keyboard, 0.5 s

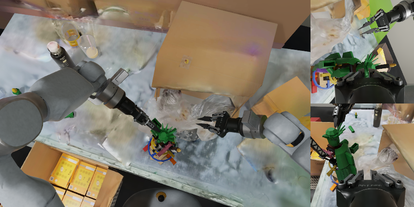R 166 895 253, -71 65 27, 33 -3 94, 17. L 7 844 212, 71 58 -40, 31 -77 -56, 12. Camera 1158, 0 94 34, 100 0 0

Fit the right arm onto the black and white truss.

L> a35 r19 w16 i1 x1
